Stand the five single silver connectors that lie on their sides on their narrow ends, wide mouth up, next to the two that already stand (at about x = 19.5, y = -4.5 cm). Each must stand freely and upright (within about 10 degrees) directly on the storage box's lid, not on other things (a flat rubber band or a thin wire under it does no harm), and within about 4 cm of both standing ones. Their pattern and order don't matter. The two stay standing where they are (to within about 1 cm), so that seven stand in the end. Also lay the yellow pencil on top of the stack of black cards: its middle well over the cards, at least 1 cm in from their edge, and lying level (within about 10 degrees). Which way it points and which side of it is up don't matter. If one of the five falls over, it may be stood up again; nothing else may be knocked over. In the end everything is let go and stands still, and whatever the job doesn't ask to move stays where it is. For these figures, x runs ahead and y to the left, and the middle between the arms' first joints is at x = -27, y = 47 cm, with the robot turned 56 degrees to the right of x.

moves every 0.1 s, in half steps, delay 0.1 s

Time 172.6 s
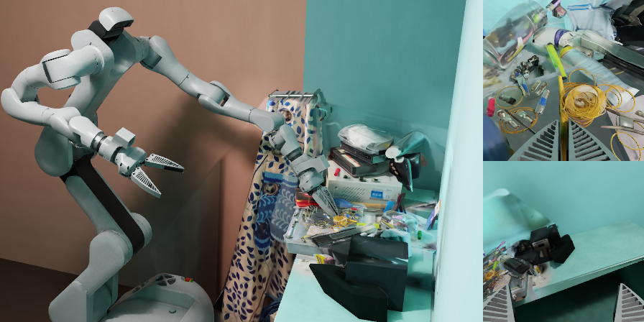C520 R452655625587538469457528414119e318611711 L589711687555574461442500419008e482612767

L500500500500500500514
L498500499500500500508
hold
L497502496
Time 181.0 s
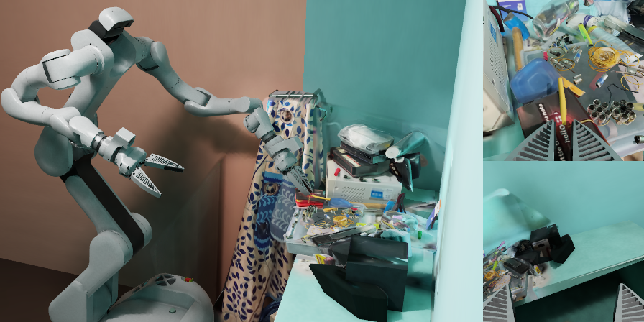C520 R452655625587538469457528414119e318611711 L568701715558575467451500413018e463625801

L486486469510532498509
L488490464510536498506
L494488462511536496500
L494486457511536496500
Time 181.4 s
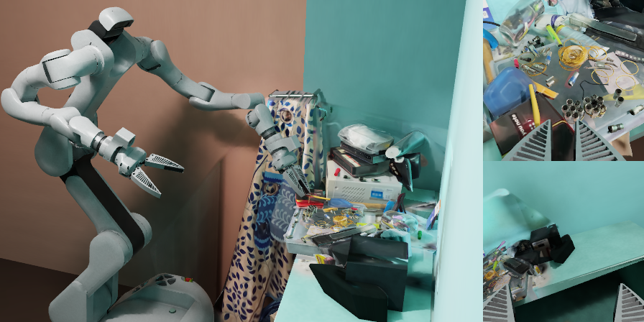C520 R452655625587538469457528414119e318611711 L563700706549577459433504426026e468618802

L495482455509534495500
L497482454509534495500
L494486451508536497500
L497482450508536497500
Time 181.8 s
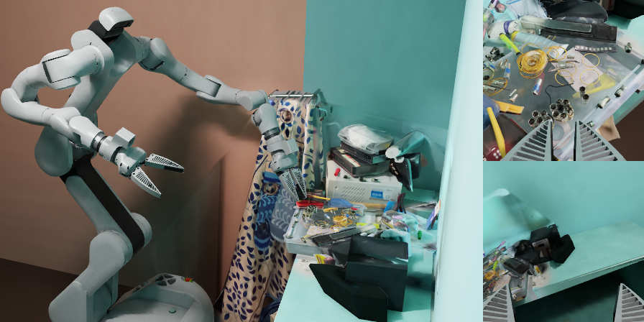C520 R452655625587538469457528414119e318611711 L557700695535580452413508451026e477609797

L497480450507536494500
L495482445507536494500
L493486444508536497500
L492488441508538497500
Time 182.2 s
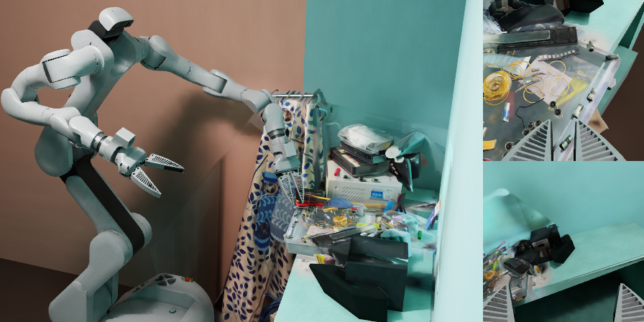C520 R452655625587538469457528414119e318611711 L554700686524583449404511473026e483602790

L493490444506536496500
L500490462503520495500
L501498470504518497500
L494512475505522498500
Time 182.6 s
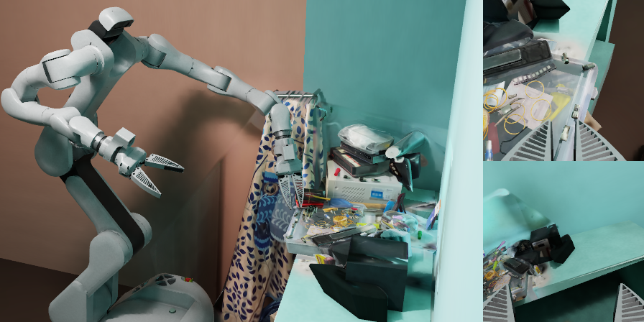C520 R452655625587538469457528414119e318611711 L551701677513585449401513496026e487597780

L497506470504520497500
L498504477503514499500
L497506483503514499500
L499508488504514497500
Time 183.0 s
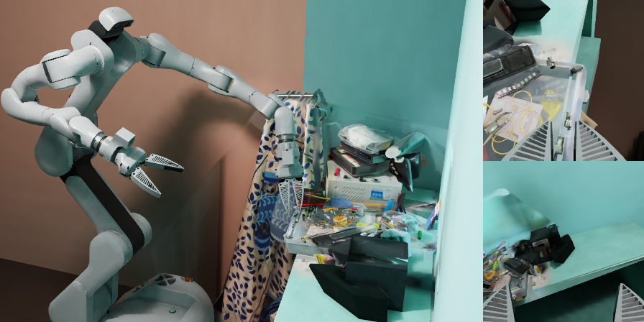C520 R452655625587538469457528414119e318611711 L550703673508586450401513507026e489596773

L500508491503512499500
L500508491503510499500
L501508494503510499500
L499506493503510499500
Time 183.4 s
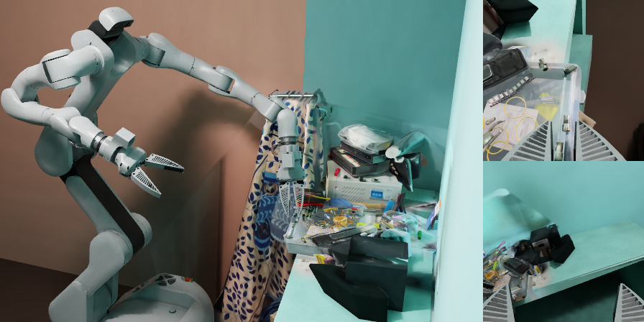C520 R452655625587538469457528414119e318611711 L549705671504587451402513515026e489595767

L501506494503510499500
L500504496501506498500
hold
hold
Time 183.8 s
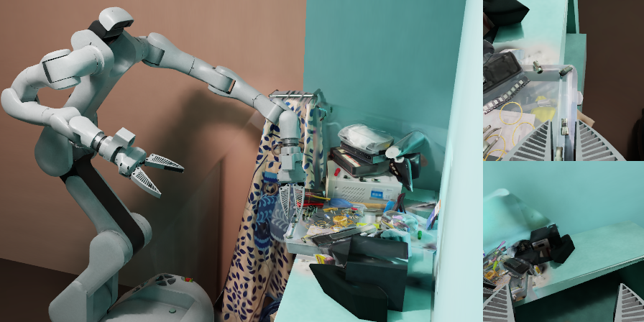C520 R452655625587538469457528414119e318611711 L549706670502587451403514520026e489594763

L502502501
L502502501
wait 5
L500514496500500500495
L498528490500498500495
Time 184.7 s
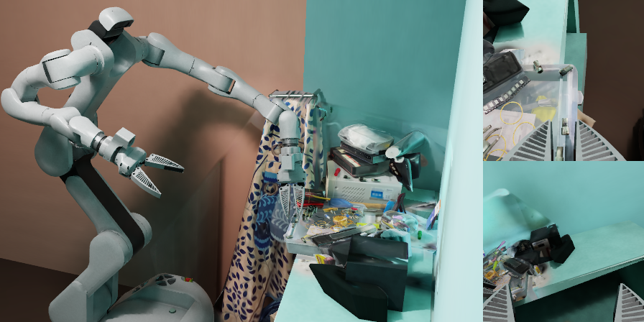C520 R452655625587538469457528414119e318611711 L549707670503588452403514520025e489595763

L495528491500498500495
L495522496
L498514499
L498510499
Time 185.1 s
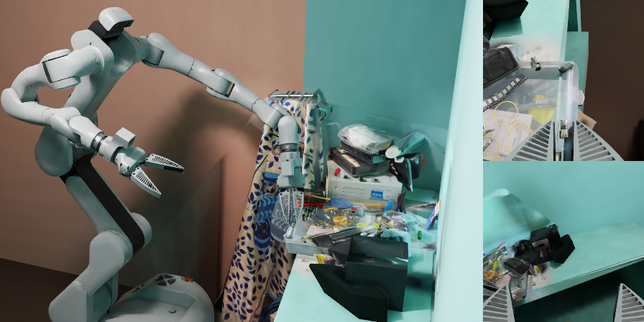C520 R452655625587538469457528414119e318611711 L549711669503588452403514519020e488597760

L498508499
L500508500
L499504502500502500495
L499504502500500500495
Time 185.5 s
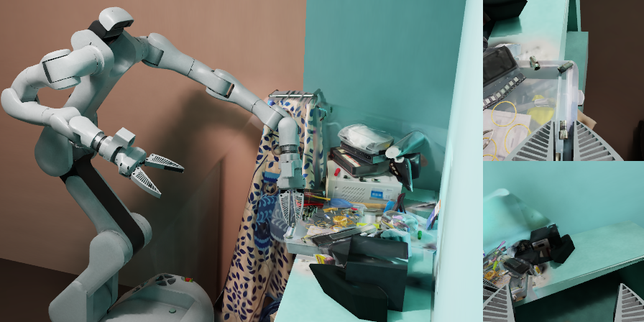C520 R452655625587538469457528414119e318611711 L549712669503587452403514519018e488597759

L501502503500500500495
L498500504502500501495
L498500504502500501495
L499500502500500500495
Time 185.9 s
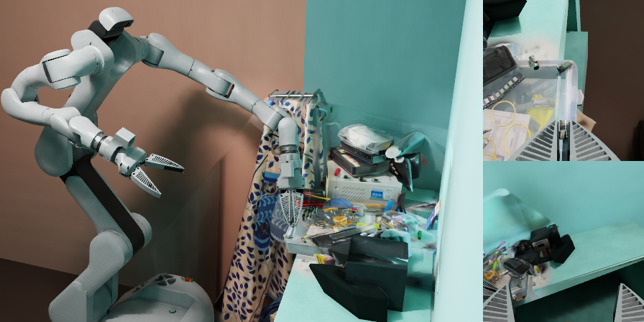C520 R452655625587538469457528414119e318611711 L549712669503588452403514519010e488597759

L499500502500500500495
L501500503500500500495
L501500503500500500495
L500500500500500500495
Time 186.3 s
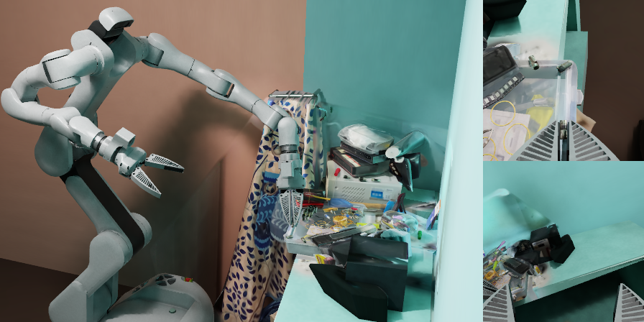C520 R452655625587538469457528414119e318611711 L549712669503588452403514519009e488597760

L500488500500500500508
L498476499
L504460500502514492500
L509450500501528485500
